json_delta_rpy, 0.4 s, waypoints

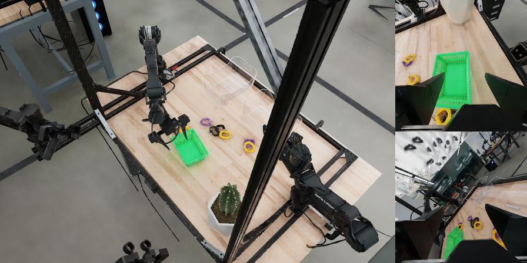R 70 -208 214, 30 95 3, 65 -19 -74, 80. L -206 45 105, 2 -66 -75, -96 21 -20, 80. Camera -596 -547 1223, 37 43 -83, 76 -65 0

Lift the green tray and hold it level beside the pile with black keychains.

{"left": {"position": {"x": -4.5, "y": 0.1, "z": -4.2}, "rotation": {"roll": 0.1, "pitch": -0.9, "yaw": -0.9}}}
